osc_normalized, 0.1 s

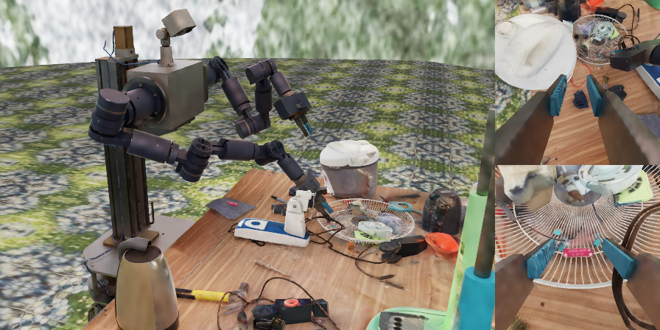R 646 -46 40, 64 10 -76, 15 -99 0, 61. L 506 185 266, 59 -20 -78, -33 -94 0, 26. Camera 950 -1740 846, -32 88 -34, 94 34 0

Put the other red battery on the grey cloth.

[-0.010, 0.011, -0.003, 0.000, 0.000, 0.000, -0.33, 0.000, 0.000, 0.000, 0.000, 0.000, 0.000, 0.47]
